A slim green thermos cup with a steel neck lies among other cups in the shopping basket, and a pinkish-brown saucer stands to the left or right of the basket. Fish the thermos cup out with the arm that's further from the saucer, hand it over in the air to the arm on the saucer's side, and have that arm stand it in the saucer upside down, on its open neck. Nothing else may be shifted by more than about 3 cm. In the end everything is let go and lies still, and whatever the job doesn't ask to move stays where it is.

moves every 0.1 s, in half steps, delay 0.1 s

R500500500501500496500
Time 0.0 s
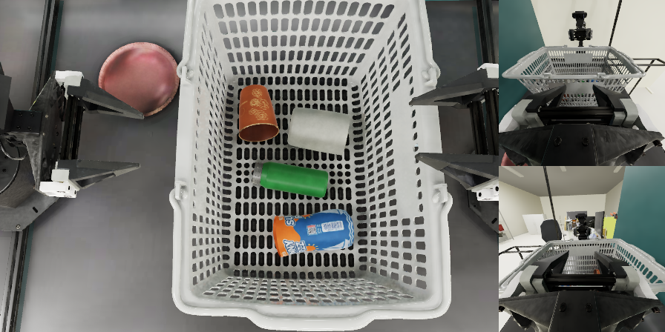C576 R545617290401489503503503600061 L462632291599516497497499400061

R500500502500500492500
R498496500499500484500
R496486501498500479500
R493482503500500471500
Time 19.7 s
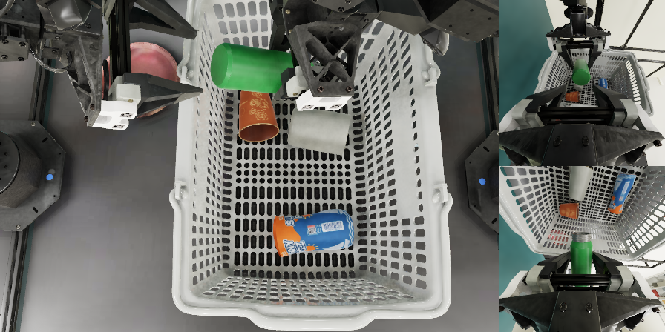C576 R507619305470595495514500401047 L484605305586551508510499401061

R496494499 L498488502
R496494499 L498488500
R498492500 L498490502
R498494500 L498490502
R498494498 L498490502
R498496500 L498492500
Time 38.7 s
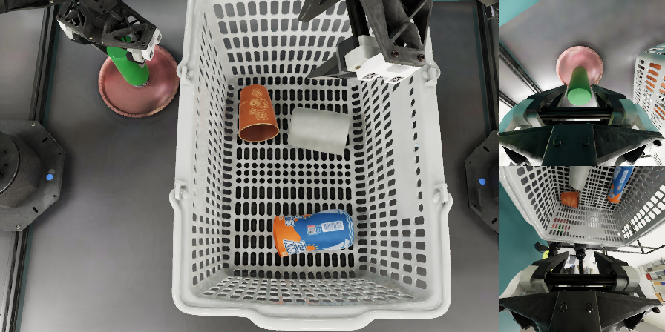C576 R515603306453588494514500401060 L443674342502600500594498465059

L503434503
L503414503
L503408503
L503412503
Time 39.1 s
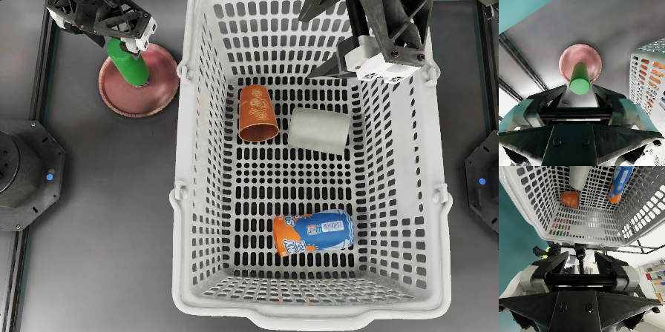C576 R515603306453588494514500401060 L442666342501600499594499465059

L503432503
L502450500
L502470502
L503482503
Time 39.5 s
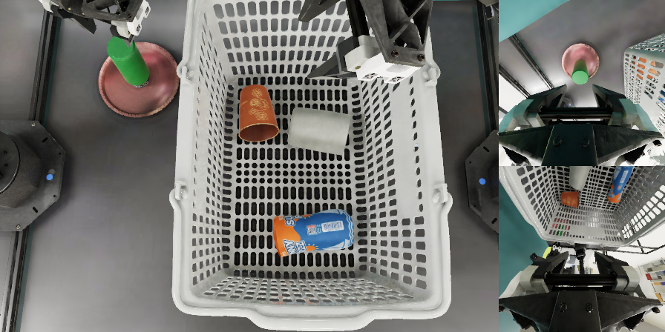C576 R515603306453588494514500401060 L442655342501600499594499465059

L504486501
L502488500
L502490502
L502490502
L504490501
L503490503
L504490501
L504490501
L504490501
L503490503
L504490501
L502490500
L502492500
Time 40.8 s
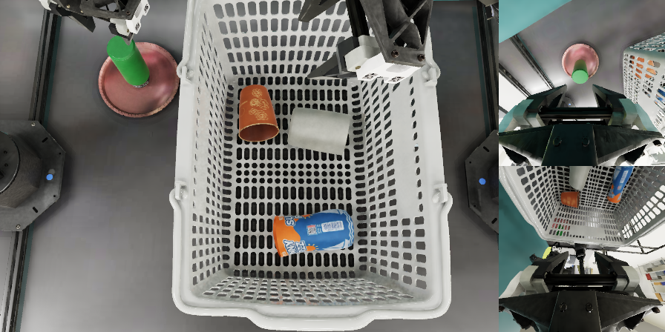C576 R515603306453588494514500401060 L442654342501600500594499465059

L502492502
L502492502
L502494502
L502492500
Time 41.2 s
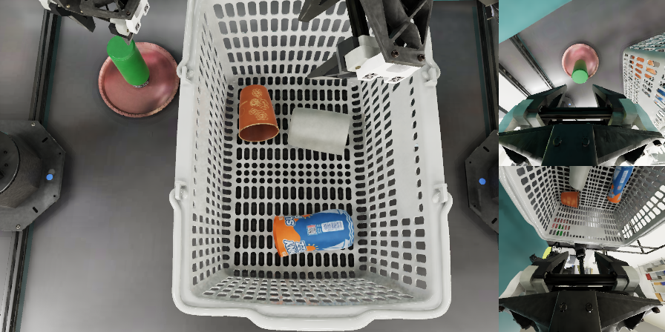C576 R515603306453588494514500401060 L442654342501600500594499465059

L502494500
L502494500
L502496500
L500496500
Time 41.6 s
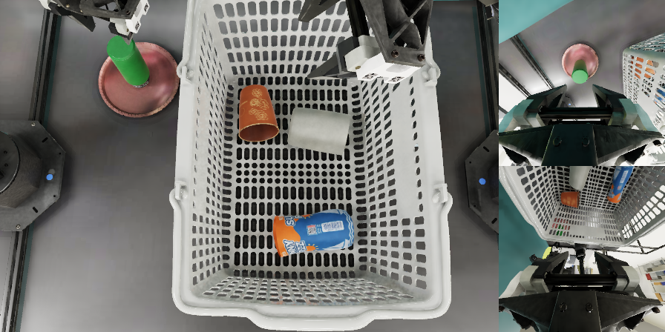C576 R515603306453588494514500401060 L443654342502600500594498465059

L502496500
L502496500
L502496500
L502496500
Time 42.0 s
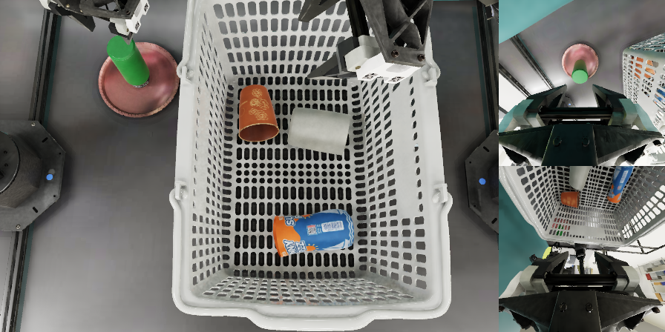C576 R515603306453588494514500401060 L443653342502600500594498465059

L500496500
L502496500
L500496500
done
